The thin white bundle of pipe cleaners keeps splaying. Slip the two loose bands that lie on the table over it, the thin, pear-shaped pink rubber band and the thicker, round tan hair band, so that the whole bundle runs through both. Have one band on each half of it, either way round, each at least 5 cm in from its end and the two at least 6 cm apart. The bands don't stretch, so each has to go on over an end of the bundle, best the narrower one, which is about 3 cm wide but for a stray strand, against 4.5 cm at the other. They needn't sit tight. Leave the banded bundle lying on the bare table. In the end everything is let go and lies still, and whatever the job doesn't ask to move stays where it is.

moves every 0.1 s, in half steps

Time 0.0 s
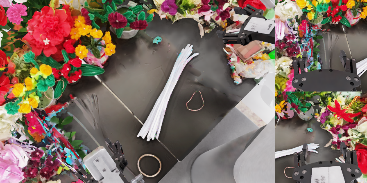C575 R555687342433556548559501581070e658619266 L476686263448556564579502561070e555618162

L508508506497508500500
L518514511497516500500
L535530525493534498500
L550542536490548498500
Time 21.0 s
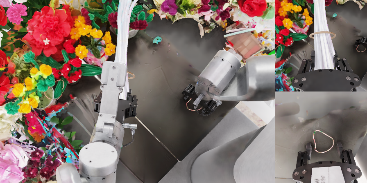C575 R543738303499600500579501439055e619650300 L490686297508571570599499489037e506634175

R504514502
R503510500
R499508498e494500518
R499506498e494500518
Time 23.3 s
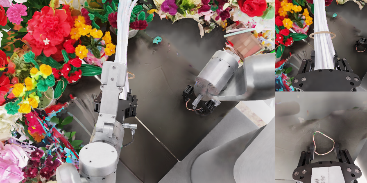C575 R543739303499600499580500439042e618650303 L490686297508571570599499489037e506634175

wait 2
R500494500 L495500497
R498486501 L489500491
R476474497500498506500 L476502475500502497490
R452466496496496511500 L467506462502504496490
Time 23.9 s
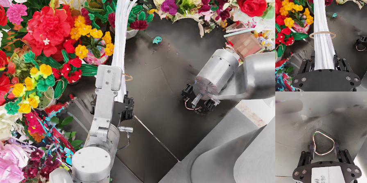C575 R540737303497600499580501440042e618650303 L487685295510569571599498487037e505632173

R423460493492494518500e473502523 L453510451502506496490
R405458494491492521500e464502526 L450512445500506494490
R403452504494488524500 L443512443500504494490
R407448506492486525500 L446510443500504494490
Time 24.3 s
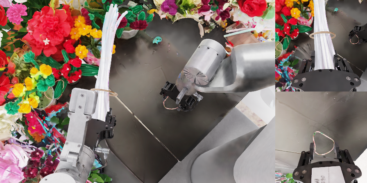C575 R523729302483598492583509446042e612650307 L478687285516567572598494483037e501626168

R414440516491482526500 L446510443500506494490
R417432523492480528500 L446510443500506494490
R424428534495478528500e483488554 L443510443500504494490
R429426537495476528500e483484560 L446510443500504494490
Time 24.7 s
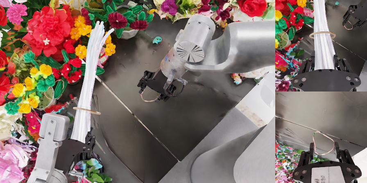C575 R508716305467593481588522458042e608649314 L468688275523565572597490478037e498621165

R430424541495472528500 L447510445500506494490
R429424540494474529500 L446508446500506494490
R429426543495476528500 L443506449502504496490
R432428540495476528500 L443506449502504496490
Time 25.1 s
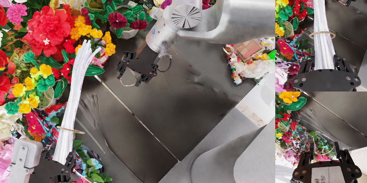C575 R494701311455583469589539475042e602646323 L458690264529563572595486474037e494618166

R433428539495476528500 L452504457502504496490
R436432539495476528500e456490514 L459502464502502496490
R443440535496478530500e462494501 L475502477e474480504
R450446527495480531500 L481502484500502497490e474476501
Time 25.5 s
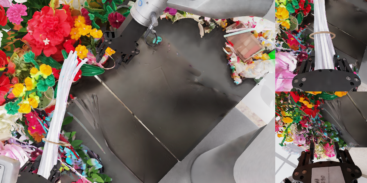C575 R482689317445572457582556489042e595644326 L452691258532561572595484472037e490617167

R463456524497482534500 L492502488
R470460526500482534500 L496500495
R480470523502484533500e488502489
R480472523502486533500e484506482 Le489482496
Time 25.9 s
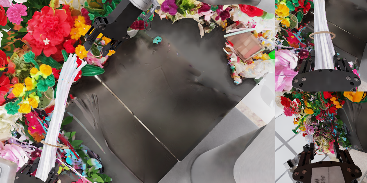C575 R476681321436557449566575500042e593643328 L451691258533561572594484471037e488615168

R482478513499490535500 Le488480495
R488486513500490537500
R495492510502492536500
R499498508503494534500
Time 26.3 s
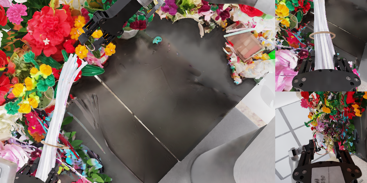C575 R473677323426539445543590506042e593643327 L451691257533562572594484471037e487613167

R501498504500496531500
R501500504499496527500e515490524 Le489480496
R501500504500498518500e516484534 Le487480498
R507508505505498509500
